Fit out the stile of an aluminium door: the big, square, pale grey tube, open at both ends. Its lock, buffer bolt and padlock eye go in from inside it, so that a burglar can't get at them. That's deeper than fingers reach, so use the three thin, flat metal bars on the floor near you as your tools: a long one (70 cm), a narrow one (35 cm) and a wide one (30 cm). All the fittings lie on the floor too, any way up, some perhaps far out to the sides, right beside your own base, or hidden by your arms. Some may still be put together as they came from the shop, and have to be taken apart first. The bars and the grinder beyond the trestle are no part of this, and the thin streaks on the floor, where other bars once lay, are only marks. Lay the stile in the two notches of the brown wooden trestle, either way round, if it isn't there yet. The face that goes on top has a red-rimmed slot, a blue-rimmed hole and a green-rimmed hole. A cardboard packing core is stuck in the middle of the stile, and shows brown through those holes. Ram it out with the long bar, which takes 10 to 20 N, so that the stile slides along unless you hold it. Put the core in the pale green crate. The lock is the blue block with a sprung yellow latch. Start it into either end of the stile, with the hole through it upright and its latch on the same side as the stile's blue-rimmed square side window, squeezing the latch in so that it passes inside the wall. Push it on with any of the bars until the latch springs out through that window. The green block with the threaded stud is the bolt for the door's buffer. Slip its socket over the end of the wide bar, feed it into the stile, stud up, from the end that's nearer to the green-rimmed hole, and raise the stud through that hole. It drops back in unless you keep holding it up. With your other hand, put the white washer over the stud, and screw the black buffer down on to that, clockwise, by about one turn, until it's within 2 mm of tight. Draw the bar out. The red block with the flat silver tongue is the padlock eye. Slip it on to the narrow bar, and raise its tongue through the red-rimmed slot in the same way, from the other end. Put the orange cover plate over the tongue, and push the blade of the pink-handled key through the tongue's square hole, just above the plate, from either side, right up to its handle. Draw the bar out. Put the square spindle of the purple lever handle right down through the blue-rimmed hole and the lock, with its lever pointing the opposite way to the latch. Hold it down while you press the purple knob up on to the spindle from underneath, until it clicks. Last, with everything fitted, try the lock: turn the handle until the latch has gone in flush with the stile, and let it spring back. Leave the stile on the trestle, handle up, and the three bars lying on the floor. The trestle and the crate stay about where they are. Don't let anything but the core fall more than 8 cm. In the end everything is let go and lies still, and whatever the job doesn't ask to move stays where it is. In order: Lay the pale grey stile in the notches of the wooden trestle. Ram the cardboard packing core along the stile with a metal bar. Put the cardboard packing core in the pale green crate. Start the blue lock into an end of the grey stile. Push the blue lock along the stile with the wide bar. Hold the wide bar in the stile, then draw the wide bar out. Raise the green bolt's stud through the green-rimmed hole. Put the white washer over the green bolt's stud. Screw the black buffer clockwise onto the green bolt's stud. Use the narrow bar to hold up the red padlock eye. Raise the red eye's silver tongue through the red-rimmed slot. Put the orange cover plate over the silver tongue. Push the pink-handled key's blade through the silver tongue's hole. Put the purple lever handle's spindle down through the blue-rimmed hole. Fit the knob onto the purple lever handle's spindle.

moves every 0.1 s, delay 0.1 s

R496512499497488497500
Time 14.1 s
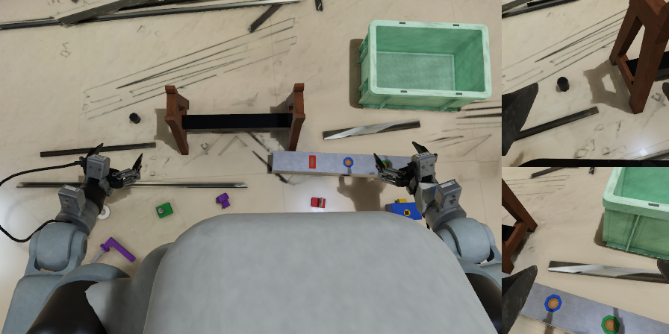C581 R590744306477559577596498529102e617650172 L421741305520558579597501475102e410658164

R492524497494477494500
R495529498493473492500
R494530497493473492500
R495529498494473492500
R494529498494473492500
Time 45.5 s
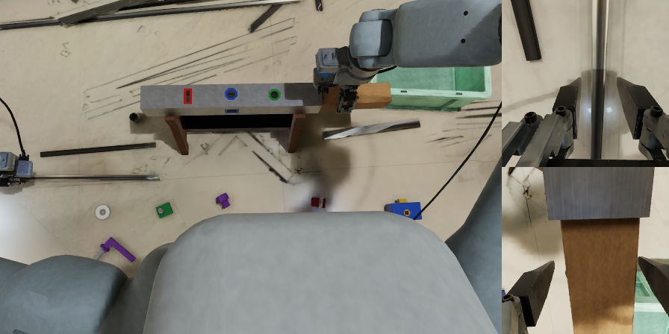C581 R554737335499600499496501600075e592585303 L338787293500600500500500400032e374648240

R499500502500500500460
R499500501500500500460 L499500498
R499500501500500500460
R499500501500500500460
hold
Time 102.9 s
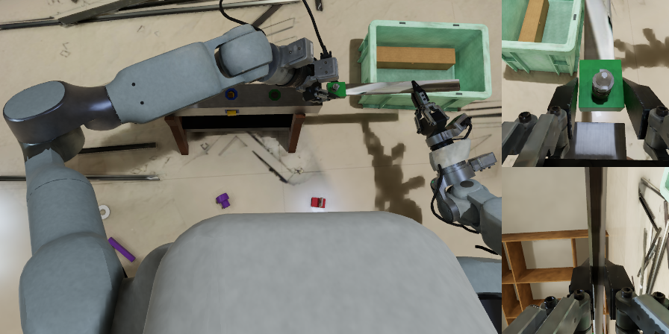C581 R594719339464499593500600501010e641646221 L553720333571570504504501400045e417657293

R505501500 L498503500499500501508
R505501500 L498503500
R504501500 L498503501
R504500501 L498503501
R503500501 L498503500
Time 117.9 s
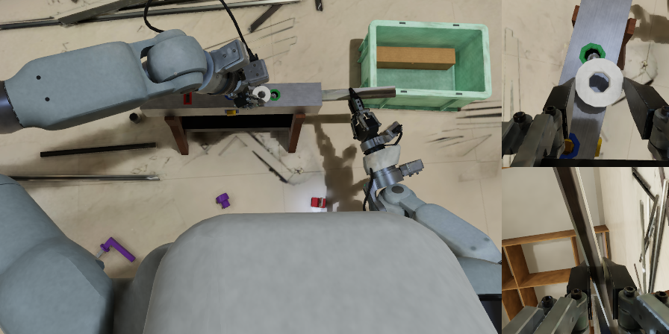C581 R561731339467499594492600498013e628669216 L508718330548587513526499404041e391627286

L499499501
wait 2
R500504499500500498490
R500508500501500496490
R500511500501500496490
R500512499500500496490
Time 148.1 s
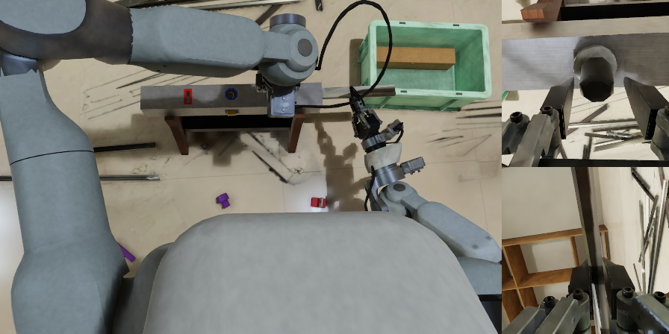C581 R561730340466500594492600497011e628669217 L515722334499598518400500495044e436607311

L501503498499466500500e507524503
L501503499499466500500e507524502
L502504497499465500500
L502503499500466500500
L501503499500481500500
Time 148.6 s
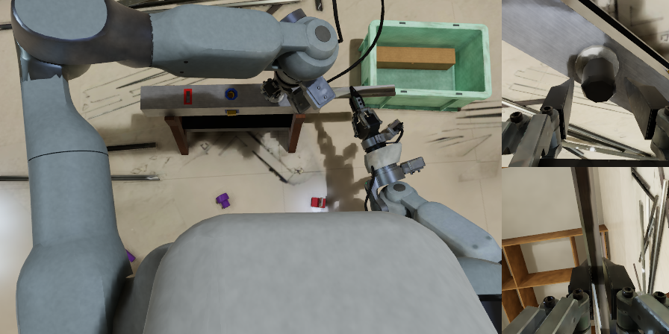C581 R561730340466500594492600497011e628669217 L515722334488598514423500436044e440615312

L500503499499495500500
L500503498499500500460
L500503498500500500460
L499503498500500501468
L499503498500500501474
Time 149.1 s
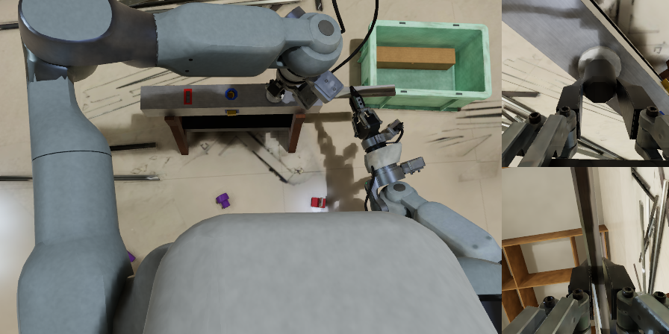C581 R561730340466500594492600497011e628669217 L516722334488598512431500428028e441617313

L500503498499501500474
L499503498499501500474
L499503498500514500490
L499504498500527501490
L499503498500531501490
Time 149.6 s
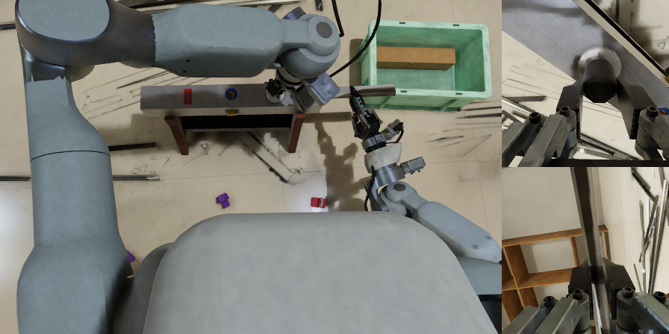C581 R561730340466500594492600497011e628669217 L516722334489599513425500434028e440616312

L499503498500531500490
L499503498500531500490
L499503498500531500490
L498503498500531500490
L498503498500531500490
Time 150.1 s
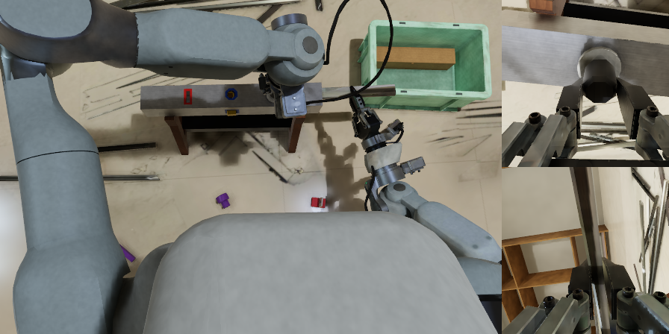C581 R561730340466500594492600497011e628669217 L516722333497598517401500486028e436611312

L498503499500531501490e486503497
L498503499500531501490e485507497
L499504498499530500490
L498503498499530500490
L498503498500530500490
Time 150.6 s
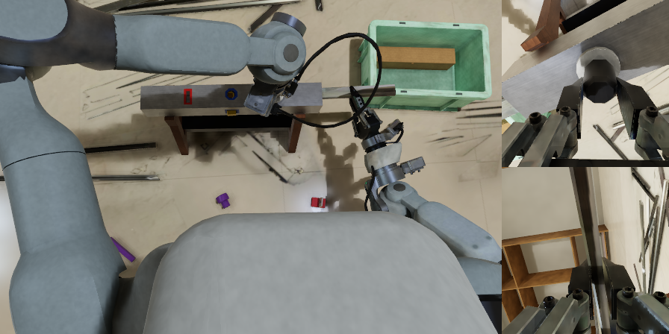C581 R561730340466500594492600497011e628669217 L516723333508598516413500549027e429609310

L498503499500530501490
L498503499500530501490
L499503499499530500490e514466499
L498502500499530500490e521458499
L496501502501531501490
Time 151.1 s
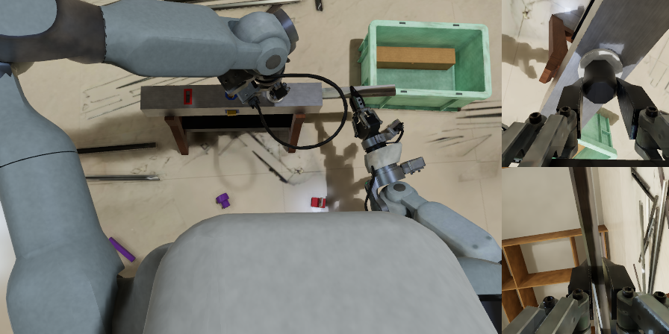C581 R561730340466500594492600497011e628669217 L516723333516598508454500589027e429603309

L497502501500530501490
L498503501500529501490e523477499
L498503502500530501490e527475498
L498502502501531501490
L498502502501530501490
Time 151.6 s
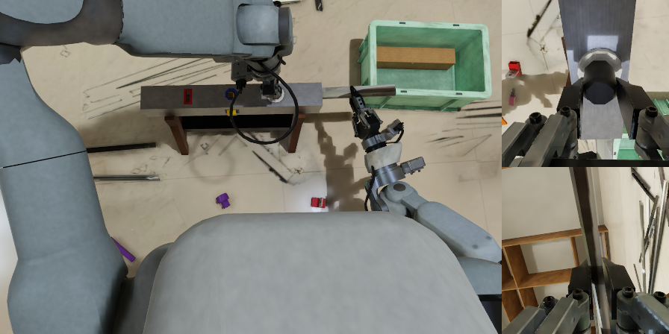C581 R561730340466500594492600497011e628669217 L516723333518598498510500599027e438591309

L498502501500530501490
L499503501500531501490e505508503
L499503502500531500490e500514504
L501503500499529499490
L500503501500529500490
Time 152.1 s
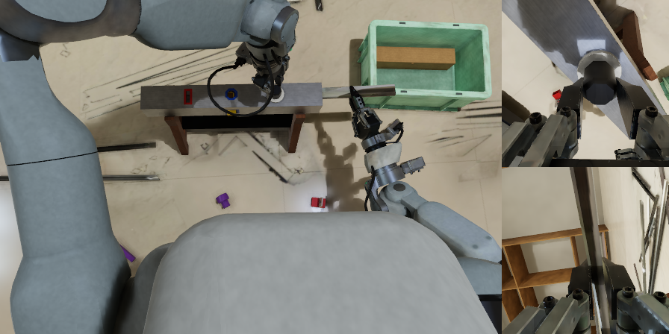C581 R561730340466500594492600497011e628669217 L515723333514598489563499577027e444590309

L500503501500530501490e504514504
L500503500500531501490e501518505
L502503499499530499490
L501503500500530500490
L500504500500530501490
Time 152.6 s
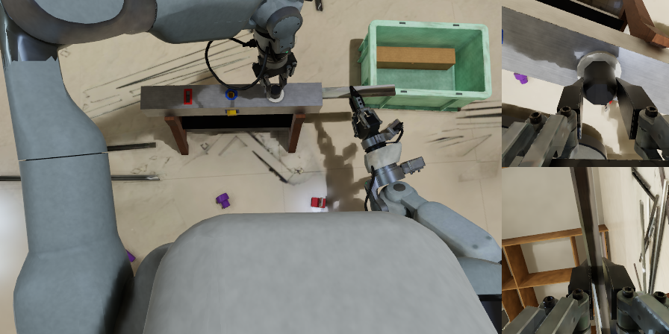C581 R561730340466500594492600497011e628669217 L515723333506598484595499530027e447594311

L500504499500530500490
L501503499500517500490
L500503499499504500490e500507502
L500503499e498507502
L500503499
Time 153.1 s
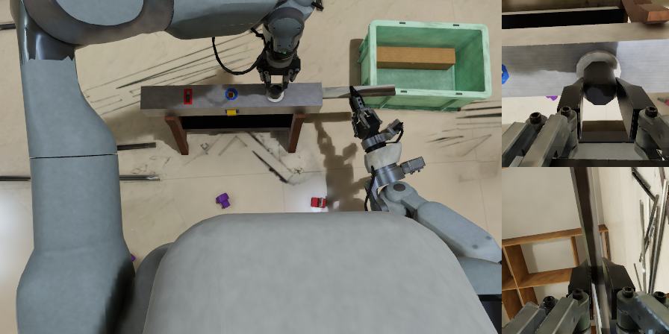C581 R561730340466500594492600497011e628669217 L515723334500599483600500498027e451595311

L500503499
L500503499
L500503499
L500503499
L500503499
L500503499
L500503499
L500503499
L500503499
L500503499500500500518
L500503499500500500518
L500503499500500501516
L499502500500500501506
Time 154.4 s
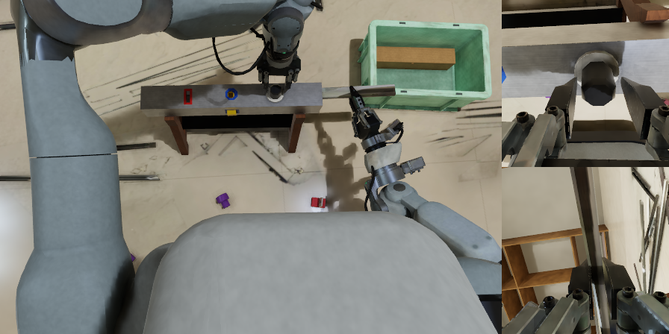C581 R561730340466500594492600497011e628669217 L515724333501598482600499498039e451596311

L499502499
L498502499
L499502499
L499501499
L498501499500485500500
L498502500500470501500
L495501500500466501500
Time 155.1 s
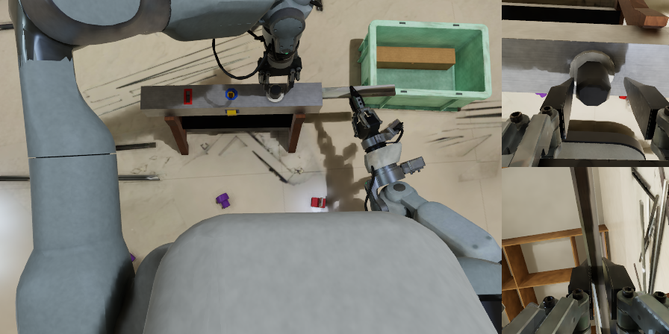C581 R561730340466500594492600497011e628669217 L516724334504598483599499514044e449596311

L496501499500466501500
L497500498500466501500
L498500498500466500500e473512500
L498500497499481500500e480512500
L500502494498496500500
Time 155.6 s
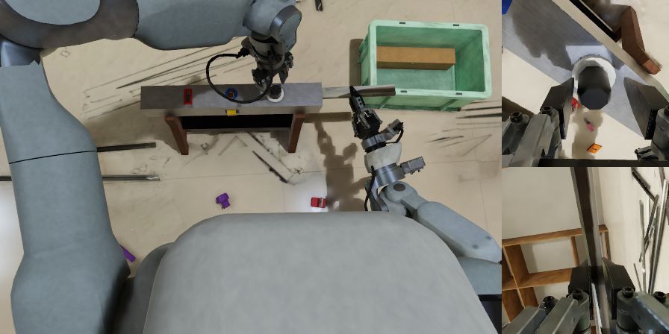C581 R561730340466500594492600497011e628669217 L515724335512599489573499568044e440598311

L501502496499501500460
L499502498500500500460
L498502499500500501468
L499501500500500500474
L499501500500500500474
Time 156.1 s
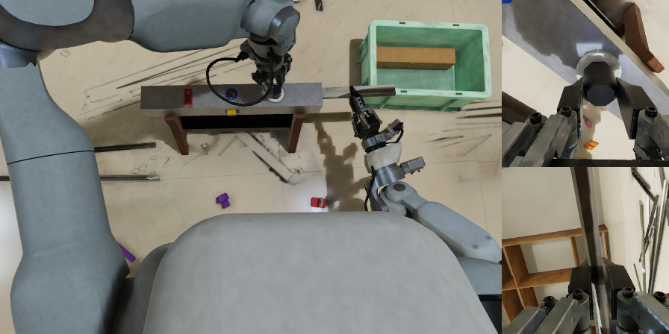C581 R561730340466500594492600497011e628669217 L515724333513598487572499569027e439599311

L499501500500500500474
L499501500500510500490
L500502500500520500490
L500502500501524501490
L500501500501524501490
L500501500500513501490
L499501500500503501490
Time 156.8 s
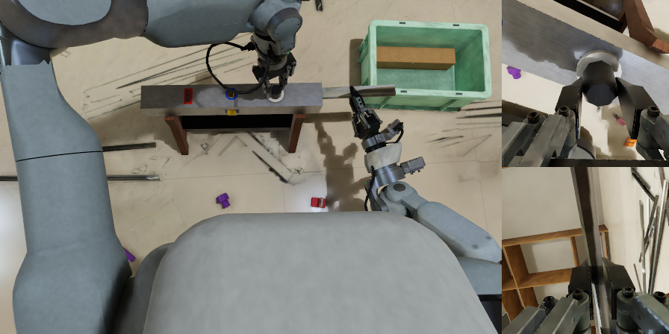C581 R561730340466500594492600497011e628669217 L515724333508598485590499543029e443598311

hold
hold
R510500500501500497490
R521500500502500495490
R529501500502500494490
R529502499502500494490
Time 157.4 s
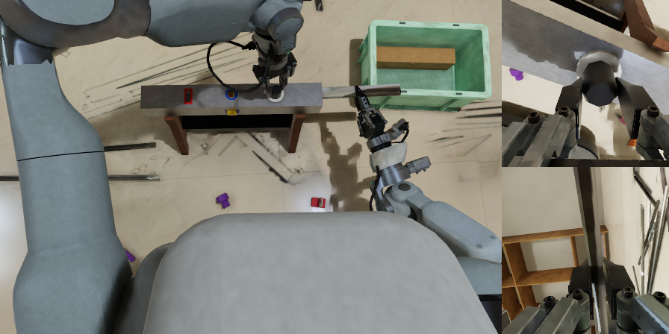C581 R566730340466499594495600499011e629667217 L515724333507598484591500541029e443598311

R518502499501500496491 L500501500500500500521
R508502500 L500501500500500500521
R502501500 L500501500500500500518
R502501499 L500500500500500500506
R502501499
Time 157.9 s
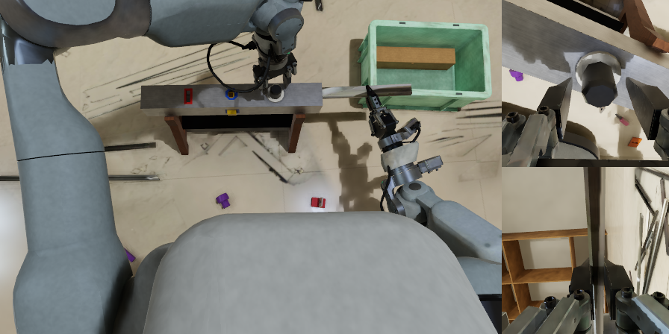C581 R571730341466499594499600501010e631665217 L515724333507599485591500541048e443598311

R502501500
hold
R526501499 L498481503
R550501499 L497462506
R565503500499501498491 L481465505501494499521
R564506499497501498491e508486496 L464480499501489499521
R546525495490503499491e504490493 L446497490500485500515
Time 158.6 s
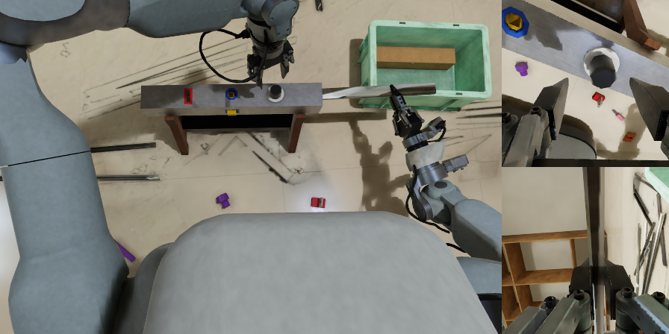C581 R589730341465499594498600500010e635659218 L510714335509599486589499546059e436591308

R531541492483504500491 L442504487500483499500
R512546489480503502491 L440504484499483499500
R507545490480503502491 L442501485499484499500e451488473
R501544490481502502491 L444499488500484499500e454487469
R502544490481502502491e495507494 L442498489500483499500
